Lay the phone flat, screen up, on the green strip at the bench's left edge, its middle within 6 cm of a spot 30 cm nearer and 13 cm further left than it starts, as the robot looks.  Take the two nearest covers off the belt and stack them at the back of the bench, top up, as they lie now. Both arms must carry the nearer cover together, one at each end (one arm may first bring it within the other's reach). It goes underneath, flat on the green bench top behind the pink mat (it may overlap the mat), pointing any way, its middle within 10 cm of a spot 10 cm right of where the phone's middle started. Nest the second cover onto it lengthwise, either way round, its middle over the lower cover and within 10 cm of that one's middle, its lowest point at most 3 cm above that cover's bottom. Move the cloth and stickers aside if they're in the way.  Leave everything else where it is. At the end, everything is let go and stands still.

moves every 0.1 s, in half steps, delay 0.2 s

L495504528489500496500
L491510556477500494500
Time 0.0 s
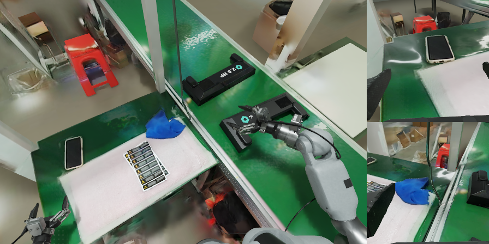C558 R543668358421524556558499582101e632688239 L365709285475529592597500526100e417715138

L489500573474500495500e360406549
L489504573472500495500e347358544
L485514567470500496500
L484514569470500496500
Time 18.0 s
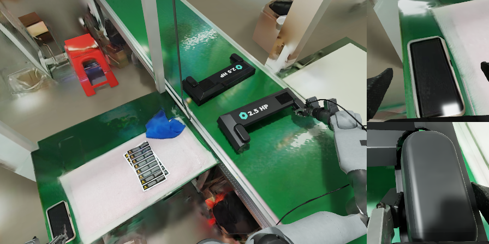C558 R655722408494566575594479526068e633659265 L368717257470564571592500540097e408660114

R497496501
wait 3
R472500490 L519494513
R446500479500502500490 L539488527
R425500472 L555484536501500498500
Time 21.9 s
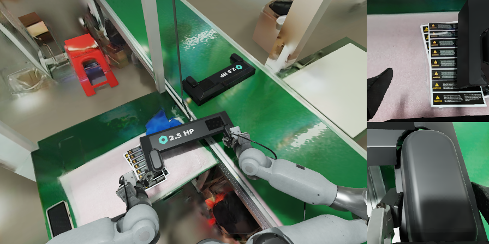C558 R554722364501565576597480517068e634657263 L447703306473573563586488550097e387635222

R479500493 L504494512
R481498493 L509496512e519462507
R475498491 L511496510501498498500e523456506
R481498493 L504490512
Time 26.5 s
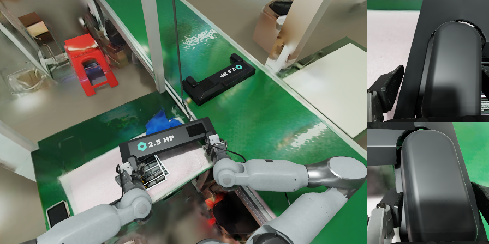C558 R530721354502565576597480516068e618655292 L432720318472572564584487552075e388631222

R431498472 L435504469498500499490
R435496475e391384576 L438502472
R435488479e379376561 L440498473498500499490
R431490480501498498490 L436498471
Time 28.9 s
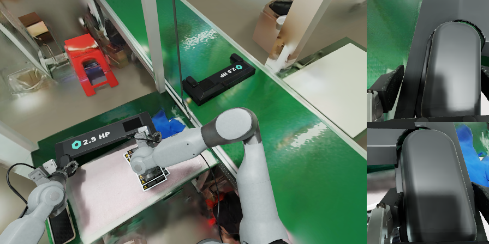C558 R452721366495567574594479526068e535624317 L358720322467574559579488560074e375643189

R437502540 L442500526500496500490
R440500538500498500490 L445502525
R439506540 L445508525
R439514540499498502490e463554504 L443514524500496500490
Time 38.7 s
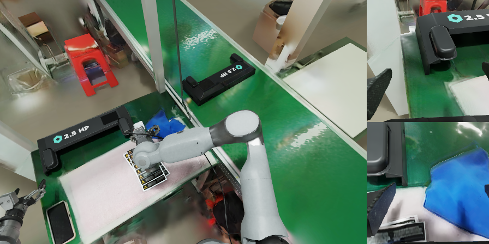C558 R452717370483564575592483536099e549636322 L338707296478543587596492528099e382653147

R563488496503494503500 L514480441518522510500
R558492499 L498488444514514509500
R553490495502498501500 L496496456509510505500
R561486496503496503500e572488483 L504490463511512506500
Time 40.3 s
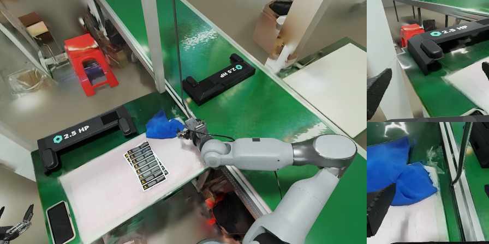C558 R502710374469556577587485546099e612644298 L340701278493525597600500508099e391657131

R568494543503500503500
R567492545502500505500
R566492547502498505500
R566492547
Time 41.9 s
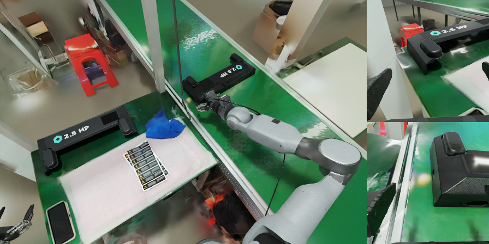C558 R518711419457547577583488555099e612646299 L340702278493525597600499508099e391657131

R496512577
R496510579504500501500
R495510575e448512539
R505508546e471514522
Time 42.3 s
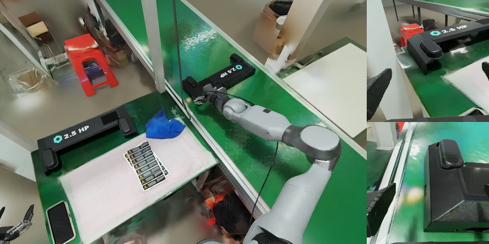C558 R515714433455546576582488556099e602643307 L340702278493525597600499508099e391657131

R503506539502500501500
R496504541
R499504544
R502502537502500501500
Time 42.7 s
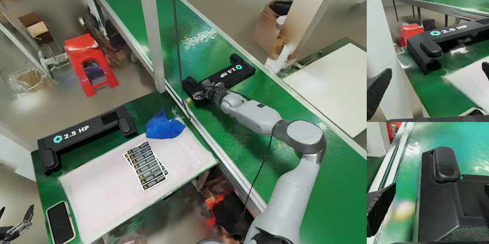C558 R514716441454545576582488557099e594644312 L340702278493525597600499508099e391657131

R502502530
R503502527
R501500522
R500498517
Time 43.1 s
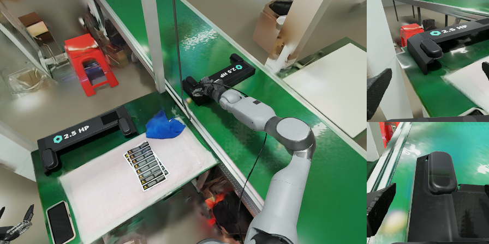C558 R514717447453545576581488557099e589646315 L340702278493525597600499508099e391657131

R500498517502500501500
R500500519
R502500518
R503498510
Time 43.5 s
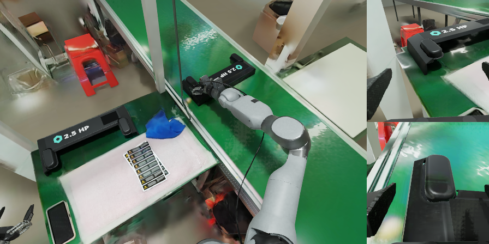C558 R513717449453544576581488557099e586646317 L340702278493525597600499508099e391657131

R502496505
R503498503
hold
hold
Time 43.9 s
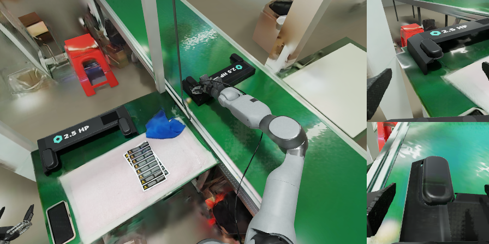C558 R513717451453544577581488557099e583648318 L340702278493525597600499508099e391657131

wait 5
R489510513
R480522527502500501500
R476526532
R485524531
R492516529
R492512523
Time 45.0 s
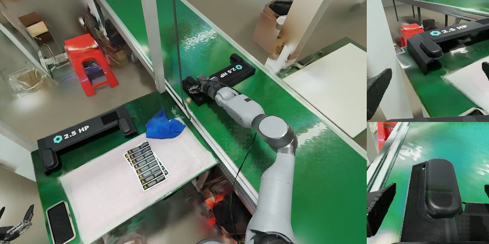C558 R508721457453543577581488557099e576652321 L340702278493525597600499508099e391657131

R497508516
R498506512
R499504508
R499504504
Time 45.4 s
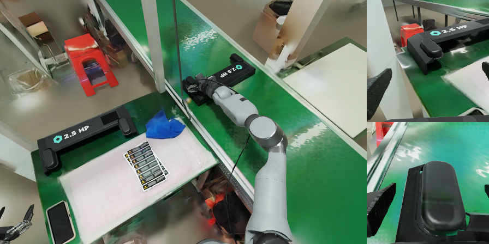C558 R507723459453543577581487557099e572654322 L340702278493525597600499508099e391657131

R499502502500498500460
R498500499500498500460
R499500502500500500460
R499498502500500500460
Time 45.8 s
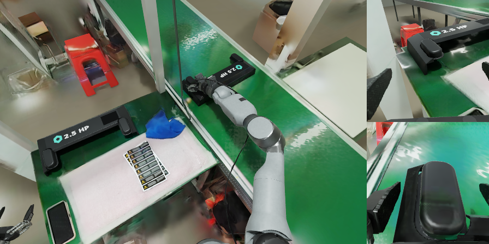C558 R507723460452543577581488558071e571655323 L340702278493525597600499508099e391657131

R500500500500500500460
R500500500500500500460
R504492495500498500460
R510484489500496500460
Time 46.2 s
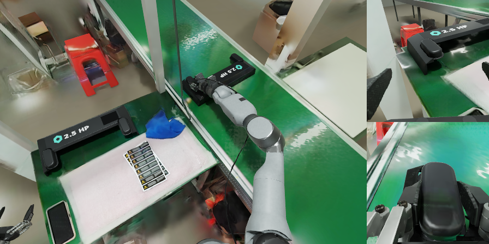C558 R507723460452543577581488557043e572655322 L340702278493525597600499508099e391657131

R530482470500488500460
R543482456502480501490
R552482455502480501490
R552486455502480501490
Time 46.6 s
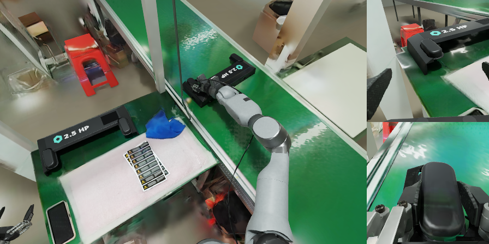C558 R511722454445544572575488565043e578653320 L340702278493525597600499508099e391657131

R551486452502478501490
R553490453503478499490
R552488455504480501490
R549488451504480501490
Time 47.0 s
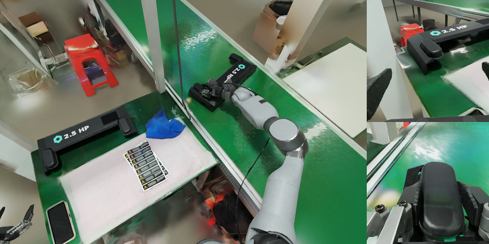C558 R523722441434544560562488577043e590651315 L340702278493525597600499508099e391657131

R549490451502480501490
R549490451502478501490
R552488455504478501490
R554492455504480499490
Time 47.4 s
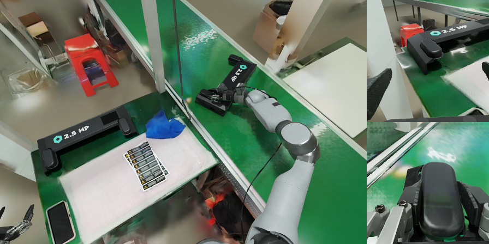C558 R531722431426544550551488585043e596652312 L340702278493525597600499508099e391657131

R554494455503480499490
R552492455502480501490
R551492456502480501490
R549494456504480501490
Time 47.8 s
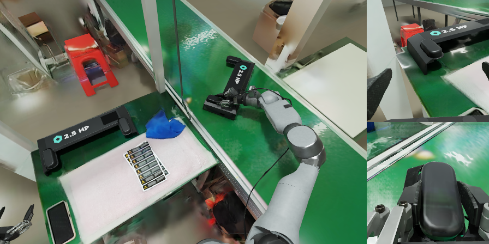C558 R541722420419544538536488592043e600654310 L340702278493525597600499508099e391657131

R545498463504482501490
R538498469502486501490
R531500477503488499490
R517498487502492501490
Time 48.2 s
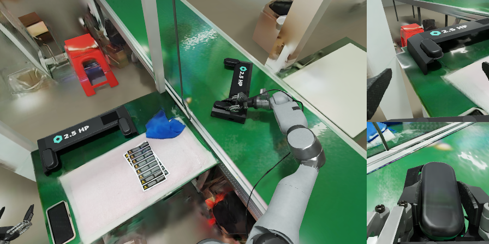C558 R550723411414544527523487596043e600657309 L340702278493525597600499508099e391657131

R509502493502496501490
R506504496502496501490
R503506497
R504510499
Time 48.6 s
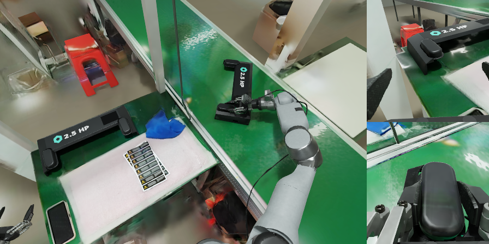C558 R553723408413543523519487597043e599659310 L340702278493525597600499508099e391657131

R504506501501500498540
R504506501501500498540
R504502499495506483540
R503500497492510470535
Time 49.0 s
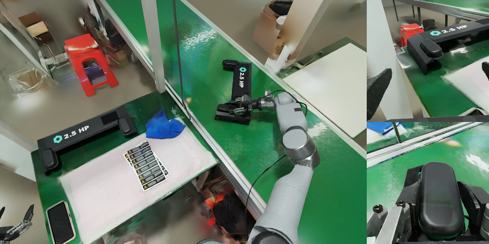C558 R553724408413543523518486597064e600657309 L340702278493525597600499508099e391657131

R494484492492508468521
R487484489492508470512
R486482493492508470500
R490484492492510468500
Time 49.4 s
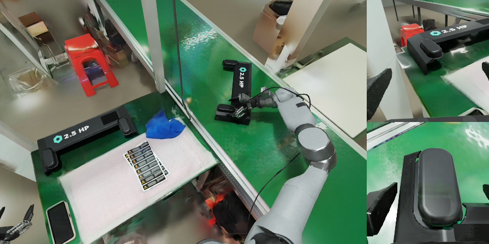C558 R555725408428565525523488596099e605647305 L340702278493525597600499508099e391657131

R492486493492510468500
R490486492492508468500
R494490494492508470500
R493488495494506475500
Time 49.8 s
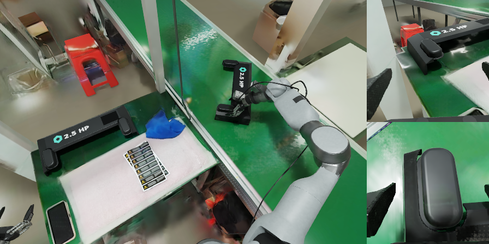C558 R555724406451583525529488595099e606639302 L340702278493525597600499508099e391657131

R497494497496504482500
R499498497498502487500
R501500498498502493500
hold
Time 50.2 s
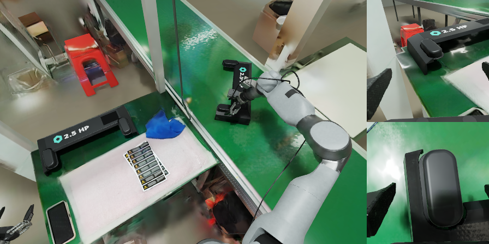C558 R555723406461589524530487595099e604634303 L340702278493525597600499508099e391657131

hold
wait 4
R500504500496504486500
R498508499493508472500
R492508499493508466500
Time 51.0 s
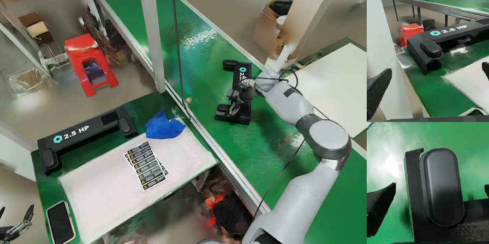C558 R556723406469592523532488594099e600631305 L340702278493525597600499508099e391657131

R495512496491508465500
R500516494490510467500
R499514497490510467500
R503514499491510465500e405470530
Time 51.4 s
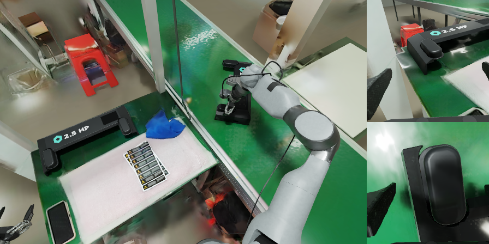C558 R554724405490598519535486593099e589626309 L340702278493525597600499508099e391657131

R501514498491510465500e392474530
R507512498492510463500
R509514499491510465500
R506514500492510468500
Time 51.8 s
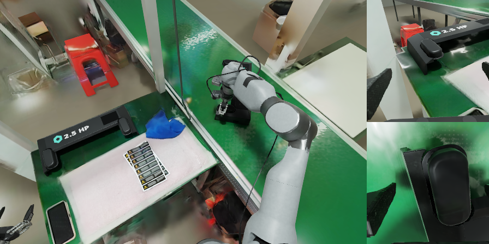C558 R554726404515598512538483591099e568622315 L340702278493525597600499508099e391657131

R511510504493510466500
R520514505494508468500
R520518505496506475500
R522522503499504485500
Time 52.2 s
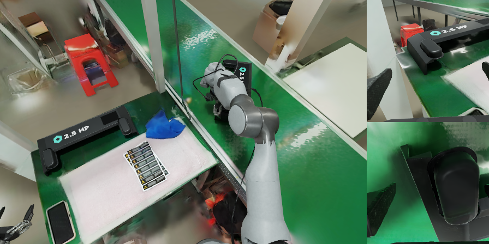C558 R553729404535594505540481589099e546624319 L340702278493525597600499508099e391657131

R520522505501502492500
R516518502
R512516502e478514501
R508512501e475510500
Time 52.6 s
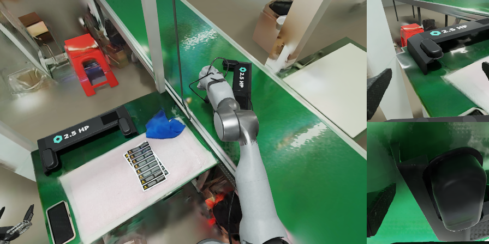C558 R556733404541591503541478589099e537630320 L340702278493525597600499508099e391657131

R515504501
R508502501499500497460
R503502499498500499460
R502502501501498498460
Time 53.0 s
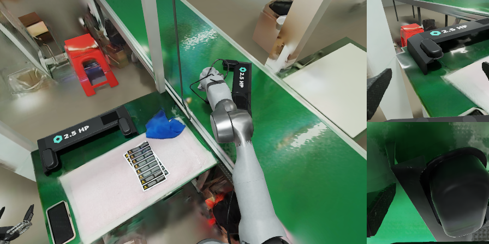C558 R557734404541591503541479589091e535631320 L340702278493525597600499508099e391657131

R502502501501498498460e486500497
R502502501500500500460e486504497
R504502501501500498460
R509492493501496498490
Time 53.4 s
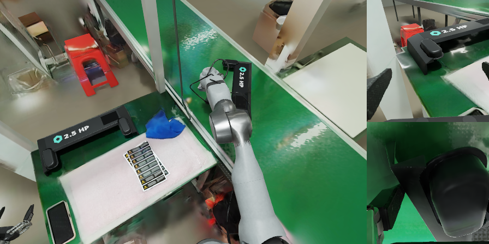C558 R557734404541591503541479589080e534630319 L340702278493525597600499508099e391657131

R513480486501492498490
R531474466500484500490
R542470458501478498490
R549470449501476498490e511406455
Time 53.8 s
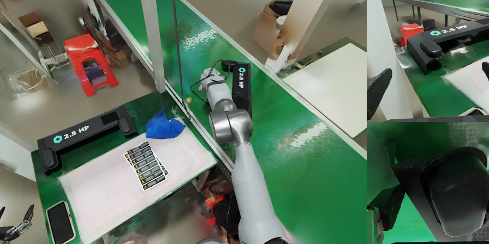C558 R560732399541591506533479592080e534621315 L340702278493525597600499508099e391657131

R551478446501476498490e512416453
R554478443501476498490
R553480446501476498490
R551484446503476499490
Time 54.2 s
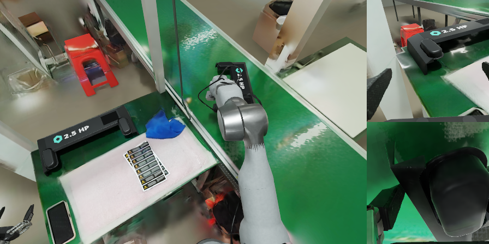C558 R568729390540591512518480596080e538608308 L340702278493525597600499508099e391657131

R551488446503474499490
R549488445500476500490e556446456
R549488445500476500490e560450455
R546490446502476501490
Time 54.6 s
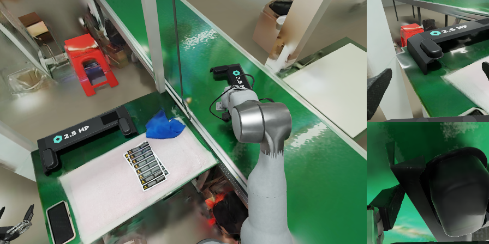C558 R578727379538591519500480598080e545596300 L340702278493525597600499508099e391657131

R544490448504476501490
R546490446502476501490
R549488445502474501490
R546490448502476501490
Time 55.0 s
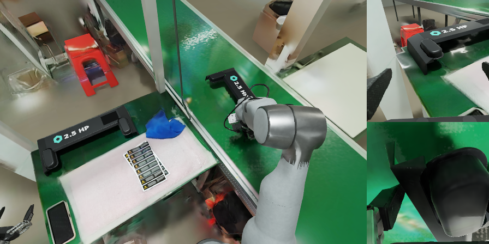C558 R587726368533591525482480596080e554588292 L340702278493525597600499508099e391657131

R544490448502476501490e546472453
R546490448502476501490e547474451
R541490449503476503490
R543490449504476501490
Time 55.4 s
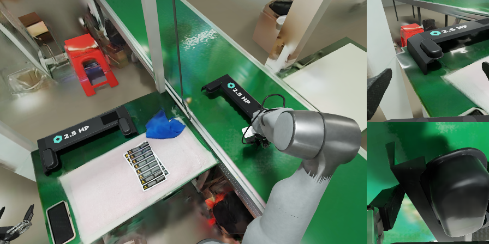C558 R597725357528591531464480591080e560582283 L340702278493525597600499508099e391657131

R544492448502476501490
R543492449502478501490
R526492473504488501490
R522492480504490501490
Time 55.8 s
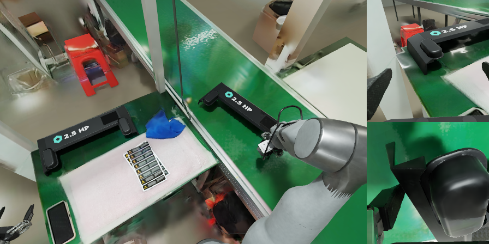C558 R605724346522591535447481583080e566579275 L340702278493525597600499508099e391657131

R519492481504486501490
R523492476502488501490
R519492481502490501490
R512494489504492501490e520496479
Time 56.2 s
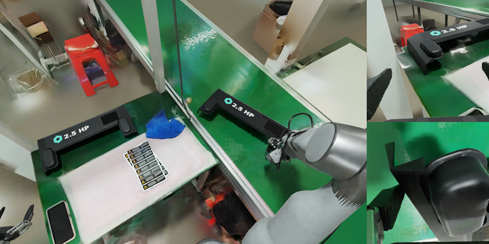C558 R610723340519591537441481578080e569578271 L340702278493525597600499508099e391657131

R509494493504494501490e519496481
R506494496503494503490
R505494498503494503490
R505496498504494501490
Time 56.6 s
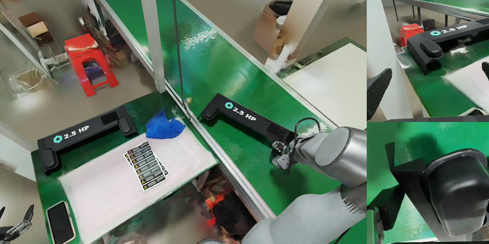C558 R613723337517591538437481575080e571577268 L340702278493525597600499508099e391657131

R506496496504494501490
R503496497
R501496503
R497496508
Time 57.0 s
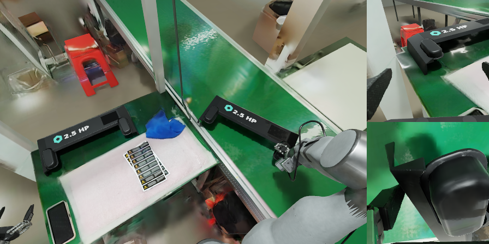C558 R615723335516591539434480573080e572577267 L340702278493525597600499508099e391657131

R495496509
R495496509
R495496509
R495496509
R497498508
